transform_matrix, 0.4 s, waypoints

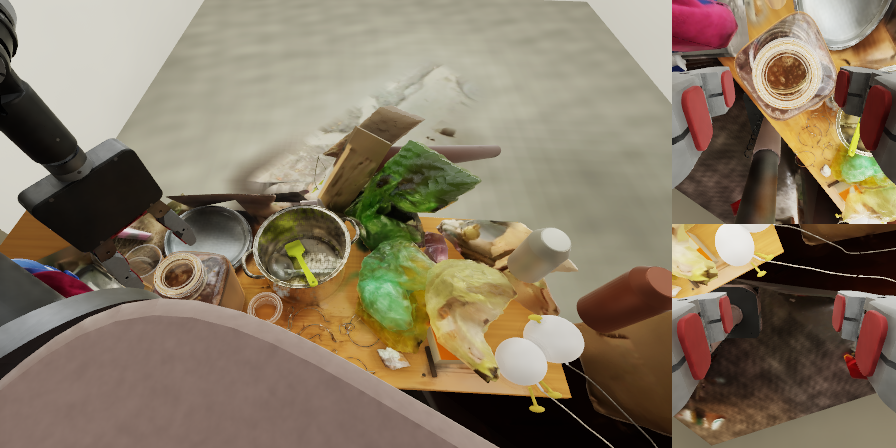R 331 -437 418, -3 -2 -100, 0 -100 2, 106. L 163 485 332, 0 0 -100, 99 -16 0, 106. Base. Head 29 56. Camera 71 39 914, 49 26 -83, 48 -88 1
right matrix: 1.000 0.000 -0.025 0.331 -0.001 -1.000 -0.019 -0.437 -0.025 0.019 -1.000 0.418; gripper: 0.106
left matrix: 0.160 0.987 -0.005 0.163 0.987 -0.160 0.000 0.485 -0.001 -0.005 -1.000 0.332; gripper: 0.106
base: 0.000 0.000 0.000
head: 0.498 0.979

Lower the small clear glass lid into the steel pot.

right matrix: 1.000 0.000 -0.026 0.330 -0.001 -1.000 -0.020 -0.438 -0.026 0.020 -0.999 0.418
left matrix: 0.407 0.910 0.075 0.172 0.902 -0.413 0.125 0.345 0.145 0.017 -0.989 0.330
head: 0.497 0.979
